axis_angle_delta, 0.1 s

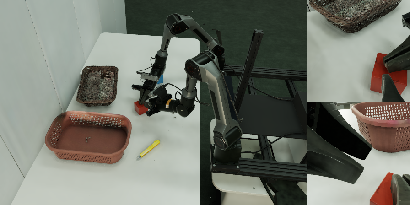R 360 7 62, 30 92 -25, 95 -32 -2, 4. L 319 41 88, 74 -51 -43, -57 -82 -1, 30. Camera 215 966 968, 6 -73 -69, -100 -9 1

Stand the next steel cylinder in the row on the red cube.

right position: 0.4 -0.3 0.2; rotation: 0.34 -0.89 -0.31 1.0; gripper: 0.1
left position: 0.0 0.0 0.0; gripper: 3.0
